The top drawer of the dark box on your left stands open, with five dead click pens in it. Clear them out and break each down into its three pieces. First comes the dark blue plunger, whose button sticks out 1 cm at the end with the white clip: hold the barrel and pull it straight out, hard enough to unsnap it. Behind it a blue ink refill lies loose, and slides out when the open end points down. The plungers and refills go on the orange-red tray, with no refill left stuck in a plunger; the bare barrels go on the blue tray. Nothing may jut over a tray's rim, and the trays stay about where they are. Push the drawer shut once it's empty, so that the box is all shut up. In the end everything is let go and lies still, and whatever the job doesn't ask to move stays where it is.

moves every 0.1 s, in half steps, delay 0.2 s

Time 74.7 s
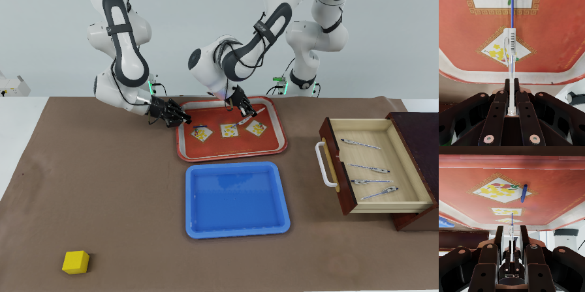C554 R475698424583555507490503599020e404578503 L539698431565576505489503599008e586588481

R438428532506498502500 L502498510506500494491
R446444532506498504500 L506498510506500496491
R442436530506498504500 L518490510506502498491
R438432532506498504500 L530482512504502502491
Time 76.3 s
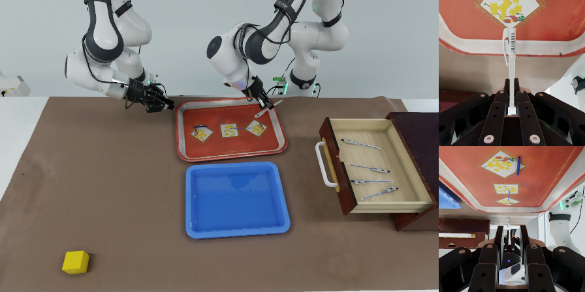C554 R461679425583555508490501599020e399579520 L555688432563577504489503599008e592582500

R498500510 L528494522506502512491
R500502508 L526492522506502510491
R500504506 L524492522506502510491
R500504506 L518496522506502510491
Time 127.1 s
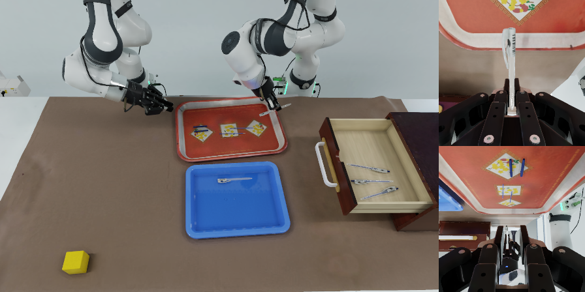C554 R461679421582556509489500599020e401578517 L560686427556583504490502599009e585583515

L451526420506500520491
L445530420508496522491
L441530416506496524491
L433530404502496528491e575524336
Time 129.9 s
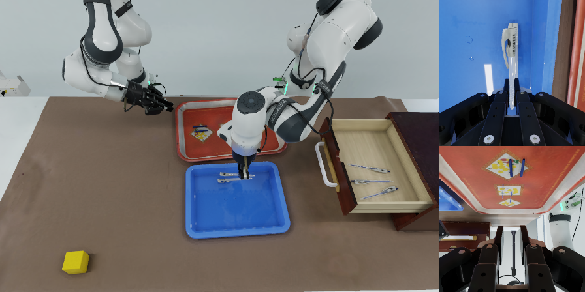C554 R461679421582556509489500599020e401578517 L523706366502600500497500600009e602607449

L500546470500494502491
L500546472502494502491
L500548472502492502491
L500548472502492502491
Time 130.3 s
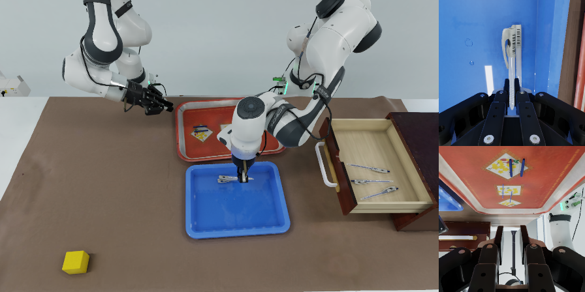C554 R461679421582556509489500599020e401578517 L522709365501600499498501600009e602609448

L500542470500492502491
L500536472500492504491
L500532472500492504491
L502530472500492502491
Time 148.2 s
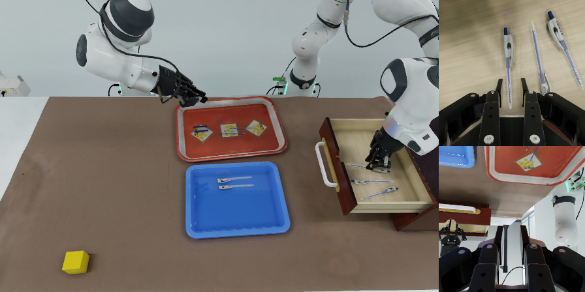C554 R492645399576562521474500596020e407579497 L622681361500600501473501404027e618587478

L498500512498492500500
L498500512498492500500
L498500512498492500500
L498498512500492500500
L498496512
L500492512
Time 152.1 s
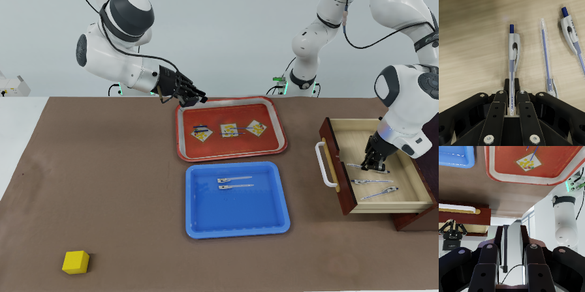C554 R492645399576562521474500596020e407579497 L622687362500600500477500403009e618587478

L502504500
L502504500
L502504500
L502504500
R510500500 L500482500
R520498500 L498458500
R532496502 L496428500
R542496500 L492400500
R542496496 L490390506
R546496492 L486380510502514498491
R550496492 L484374514500528494491
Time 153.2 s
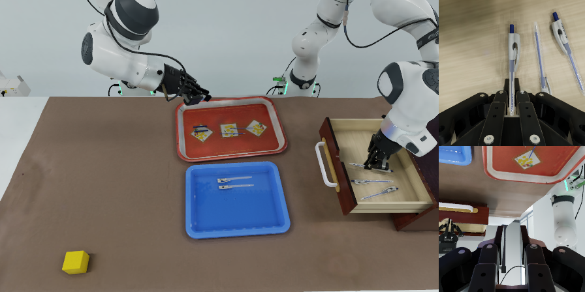C554 R494645400576562522472500596020e407579497 L622684361500600499478499403009e618587478

R540496490 L484400516500526496491
R546496490 L486412518500532494491
R550494490 L488422520500540494491
R558494490 L488424520500548492491
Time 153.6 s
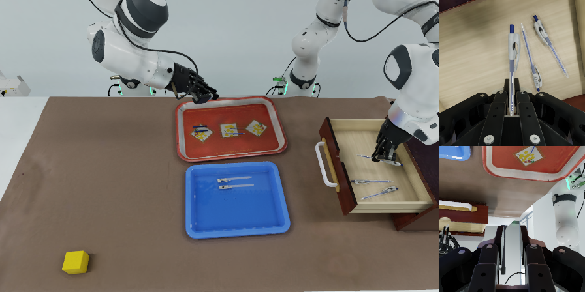C554 R501644401575563522472500596020e408579496 L621670360504600498467499405009e615586480

R562492492 L490424520498550490491
R564492492 L488426526496552488491
R564492492 L488430532494552488491
R564490490500504496500 L486438538494552488491
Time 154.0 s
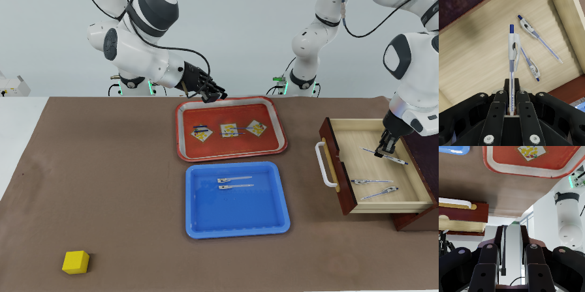C554 R507644402574563522472500596020e410579495 L620663359507600495447499415009e613585483

R566490490502504496500 L482450544492552490491
R566490490502504494500 L482460552490552490491
R564490490502504494500 L484468558490552490491
R564492490502504496500 L486472564488550490491
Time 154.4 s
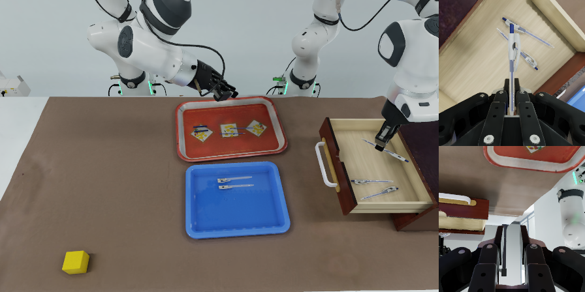C554 R514643402574563522472500596020e411580493 L618657360509599490428500431009e609583487

R564492490502504496500 L484476568488550490491
R564490490 L480480570486550490491
R564492490 L476484572486550492491
R564492490 L472486572486550492491
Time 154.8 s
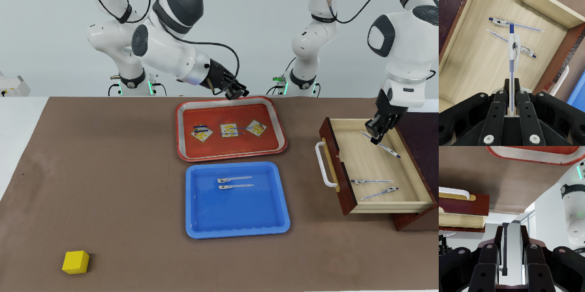C554 R524642403575563522472500596020e414581490 L616655365508598481410499456009e600581498

R562492490 L472488572486550494491
R562494490 L470488572484552496491
R562494490 L468488570484552496491
R560496490 L468488570484552498491e479512602
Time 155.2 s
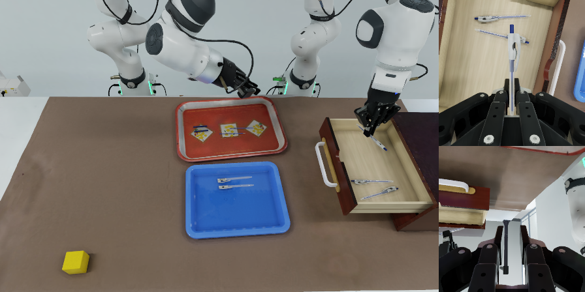C554 R532641404575562522472499596020e416582487 L612655372504596473402499481009e594581508

R560496490 L466488568484552498491e489512598
R560496490 L464488568484552502491
R560496488 L462488566484552502491
R560496488 L462488566482552504491
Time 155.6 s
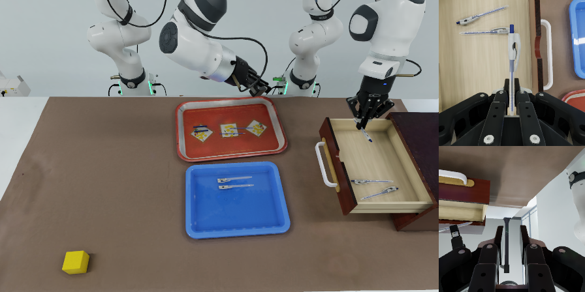C554 R540640404576561522473499596020e418583485 L610656378499595467400500505009e592581518

R560496488 L462486564482552504491
R560498488 L462486564482554506491
R560498488 L460484564482554506491
R560498488 L458484564484554508491
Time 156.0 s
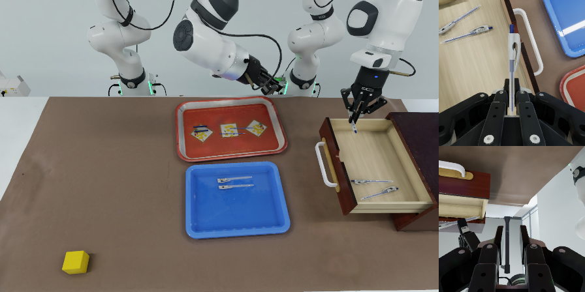C554 R548639405576562522473499596020e421585482 L606657385488592463405500531009e594582526

R560498490 L456484564484554510491
R558498490 L454482566486556512491
R556498490 L454480566486556514491
R552500490 L454478566486556514491
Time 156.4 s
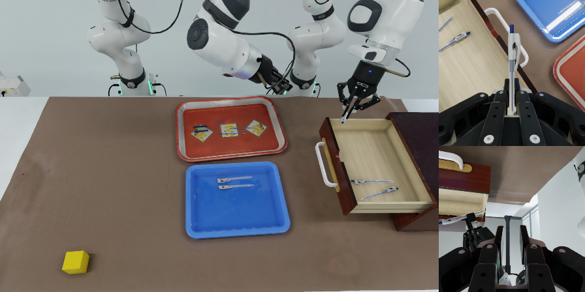C554 R556639406575562522473499596020e425587478 L602658393475589463418501557009e599584534

R550502490 L452476566486556516491
R544504490 L450476566486556516491
R540504490 L452474562488552516491
R530504490 L458472550490540514491
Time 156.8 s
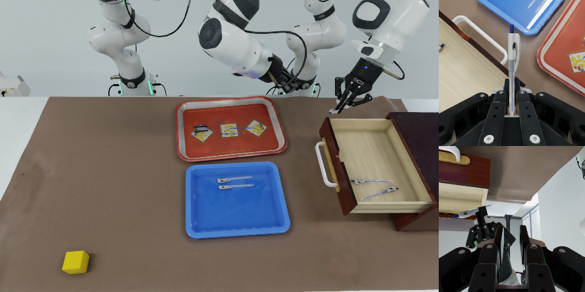C554 R562639407575562522472499596020e428589476 L599660399463587467434500575009e603584537

R526502490 L462470544490536514491
R522502490 L462468540490532514491
R520502490 L464468538490530514491
R518502490 L466466534490526514491
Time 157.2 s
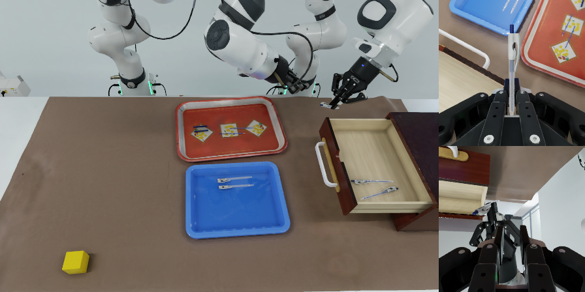C554 R567640407575562522472499596020e430591474 L596661405453584475451499587009e607585538

R516500488 L468466532492526514491
R512500488 L468466532492526512491
R510498488 L468466530492526512491
R508498488 L472464524492520512491
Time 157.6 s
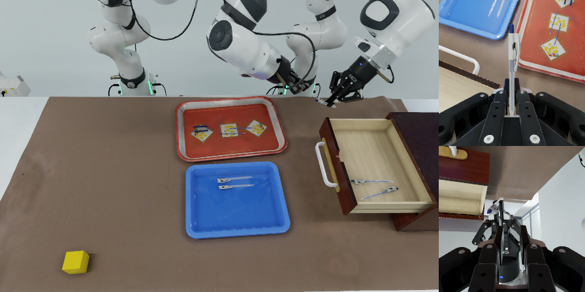C554 R568641407575562522472499596020e431591474 L594661409447582481464498593009e609585538

R508498488 L476464518492514510491
R508498488 L478462512492510510491
R508500490 L478462510494508510491
R506500494 L478462510494508510491
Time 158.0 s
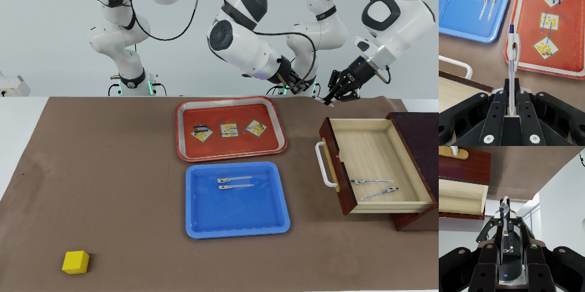C554 R569640407575562522473499596020e432592473 L592662411444581484470499595009e610585538

R502500496 L480462510494506508491
L480462508494506508491
L480462508494506508491
L480462508494506508491
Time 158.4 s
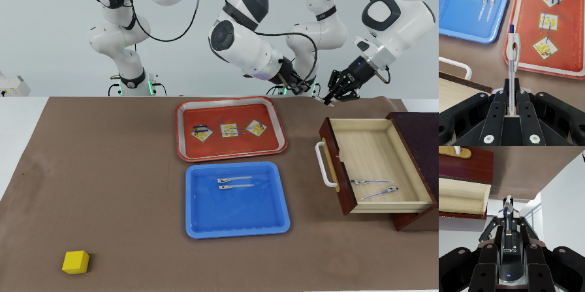C554 R569641406576562521474500596020e432592473 L592662411444581484471499596009e610585538

L480462508494506508491
L480462508494506508491
L484466508494506506491
L490476508496504504491
L494486508
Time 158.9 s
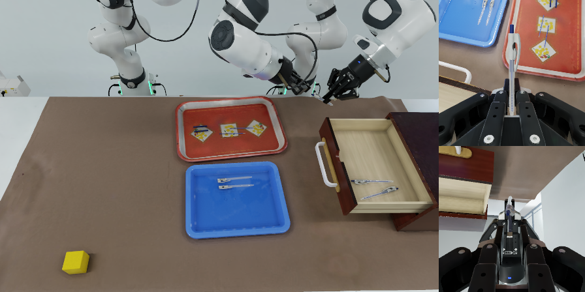C554 R569640406576562521474500596020e432592473 L591660411442580484472499596009e610585538

L496492506
L498496504
L498496502
L498496502
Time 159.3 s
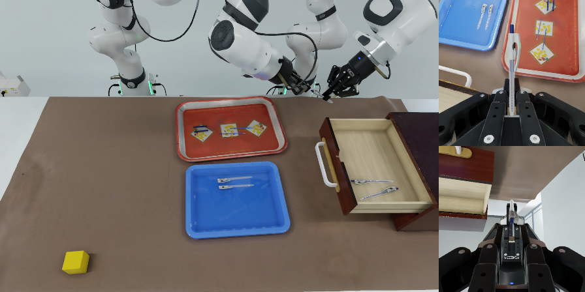C554 R569640406576562521474500596020e432592473 L590657412441579484474500596009e611585540

L498496502
L498496502
L498496502
L498498502
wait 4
R506506502
R510510504500500498500
R518516506
R524520506
R522518506
R522518506500500496500
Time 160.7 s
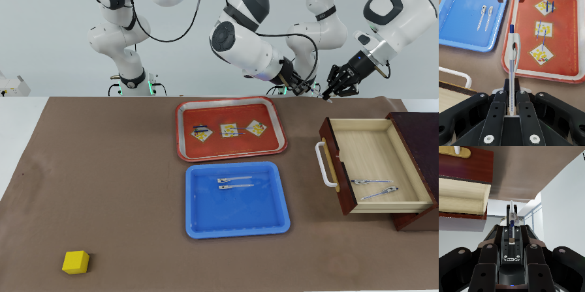C554 R570641406576562521474499596020e432593472 L590657412441579484474500597009e611585540

R522514504
R522512504
R520508504
R522508504
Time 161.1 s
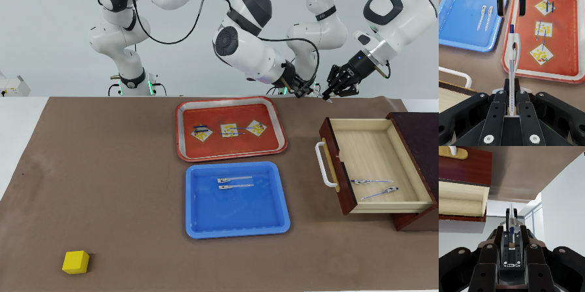C554 R572644407576561521474499597020e433594471 L590657412441579484474500597009e611585540

R524508504
R522506504
R518502502
R514498500
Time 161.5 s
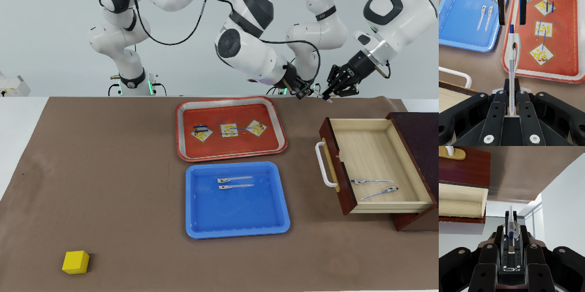C554 R574646408576561521474498597020e434594471 L590657412441579484474500596009e611585540

R512496498
R512496498
R510498498
R510500498
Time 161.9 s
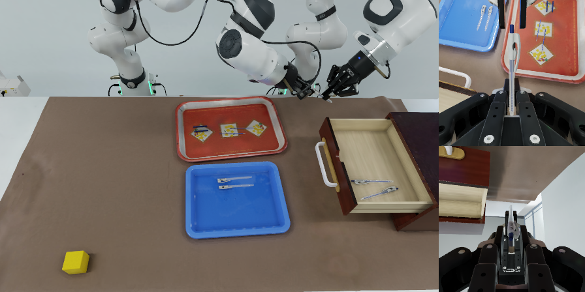C554 R575646408576561521474499597020e435595471 L590657412441579484474500597009e611585540

R508500498
R508500498
R506498498
R504498498
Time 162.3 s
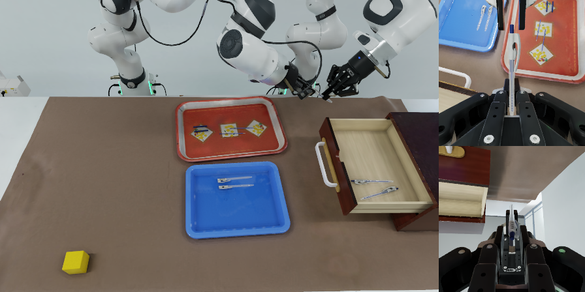C554 R576646408576561521474499597020e435595471 L590657412441579484474500597009e611585540

R504498500
R504500500
R504500500
hold
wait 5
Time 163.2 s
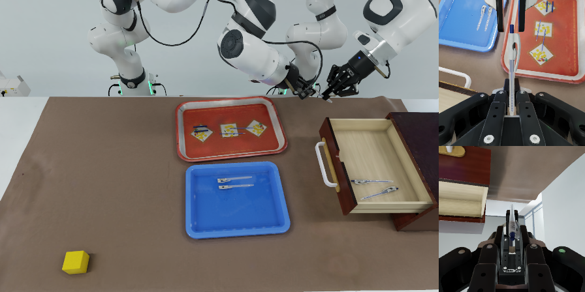C554 R576646408576561521474499597020e435595471 L590657412441579484474500597009e611585540

hold
hold
hold
hold
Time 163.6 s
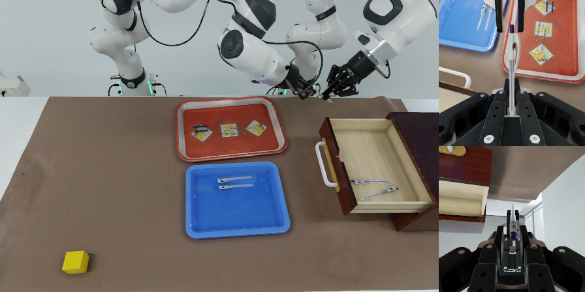C554 R576646408577561521474500596020e436595471 L590657412441579484474500597009e611585540

hold
R500498502
R500496502
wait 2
R498498502500500500480
R498500502500500500480
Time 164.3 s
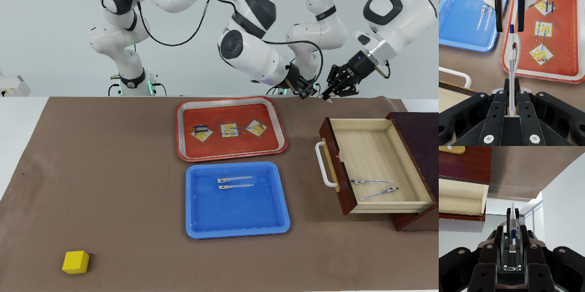C554 R576646408577560521474500596020e436595471 L590657412441579484474500597009e611585540

R498500502500500500480
hold
hold
hold
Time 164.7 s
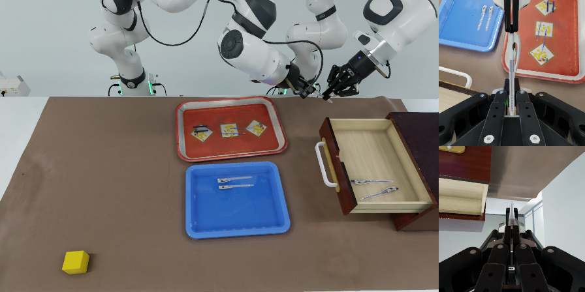C554 R577646408577560521474500596005e436595471 L590657412441579484473500596009e611585540

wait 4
R492496498
R486492498
R478484496
R470478494
R460472492
R452466490
R446460488 L502502502
R440456486 L506506504
R436454484 L510508504
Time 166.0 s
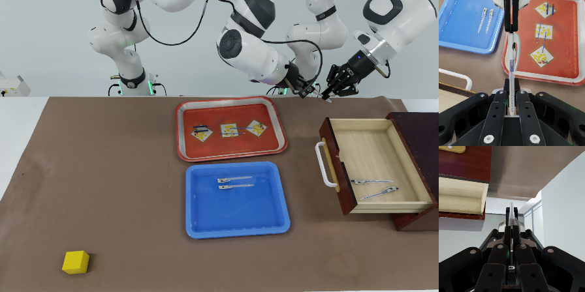C554 R575645408577560522473500596005e435595471 L589656412440578483473500596009e611586540

R432452482 L516512504
R428448478 L520516504
R426446476 L524520504504498494491
R424448476 L526522506504498494491
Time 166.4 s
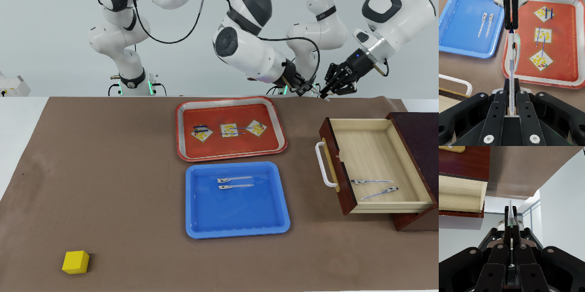C554 R573642408577559523472499596005e433593472 L587654412439577483474501597009e611586541

R426450476 L526522506504498494491
R434458478 L526522506504498494491
R444464482 L526522506504498494491
R452472484 L526522506504498494491
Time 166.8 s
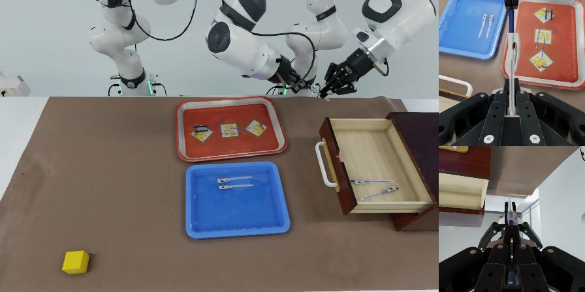C554 R568638406577559523472499596005e431592473 L586654412438577483474501597009e611586541

R456476486 L528524506504498494491
R458478486 L528524506504498492491
R460480488 L528524506504498492491
R460480488 L528524506504498492491
